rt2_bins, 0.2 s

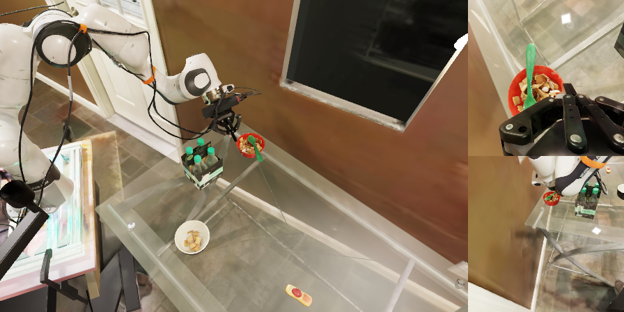R 706 -27 101, 26 -54 -80, -94 5 -34, 0. Camera 448 -731 949, 21 58 -79, 94 -33 1

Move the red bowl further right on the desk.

0 128 128 128 128 128 128 173
